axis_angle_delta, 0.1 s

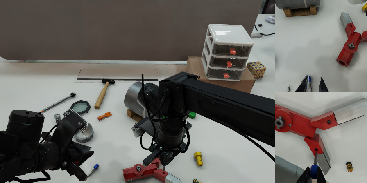R 298 -72 89, 0 0 -100, 67 -74 0, 9. L 298 128 130, 56 -56 -61, -71 -71 0, 15. Camera -43 1 606, 77 0 -63, 0 -100 0

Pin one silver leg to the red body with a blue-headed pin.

right position: 0.0 0.0 -0.1; rotation: -0.42 -0.43 -0.80 0.4; gripper: 0.0
left position: 0.1 0.0 -0.1; rotation: 0.35 0.85 0.39 0.4; gripper: 1.5
